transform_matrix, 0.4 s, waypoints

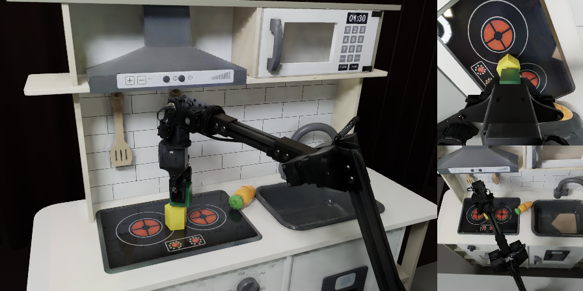R 368 163 75, 0 -1 -100, 84 -54 0, 26. Camera -191 349 401, 84 -39 -37, -41 -91 3
matrix: 0.540 0.842 -0.003 0.368 0.842 -0.540 -0.006 0.163 -0.007 0.001 -1.000 0.075; gripper: 0.026

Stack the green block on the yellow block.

matrix: 0.528 0.849 -0.002 0.369 0.849 -0.528 -0.005 0.170 -0.005 0.001 -1.000 0.066; gripper: 0.000
